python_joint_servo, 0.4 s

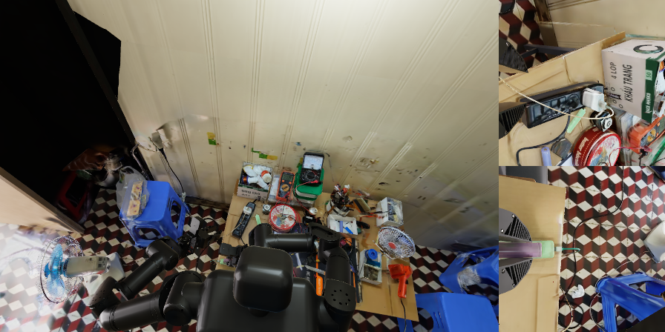R joints -61 -15 94 -110 -68 62 -14, 240 138 58, 1 46 -89, 100 -2 0, 18. L joints 29 61 -1 -127 59 27 -1, 365 216 107, 59 -52 -62, -51 -83 22, 33. Camera -89 41 1435, 54 3 -84, 10 -99 3
right.servo_j([-1.069, -0.262, 1.645, -1.919, -1.183, 1.075, -0.237])
right.gripper.move(0.018)
left.servo_j([0.507, 1.072, -0.024, -2.211, 1.029, 0.471, -0.015])
left.gripper.move(0.033)

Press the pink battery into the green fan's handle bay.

right.servo_j([-1.068, -0.258, 1.645, -1.917, -1.181, 1.073, -0.237])
right.gripper.move(0.000)
left.servo_j([0.503, 1.070, -0.024, -2.219, 1.036, 0.478, -0.006])
